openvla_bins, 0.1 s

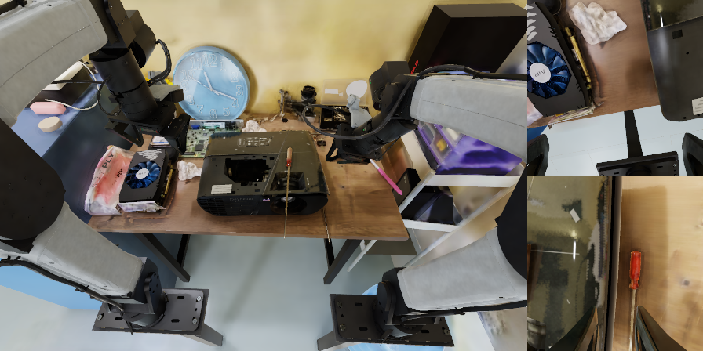R 172 -43 567, -35 31 88, 93 15 32, 29. L -217 -67 496, 3 58 81, 97 18 -16, 98. Camera 548, -2 -63 -78

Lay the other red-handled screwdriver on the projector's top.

133 135 134 133 121 131 76 128 128 128 128 128 128 255
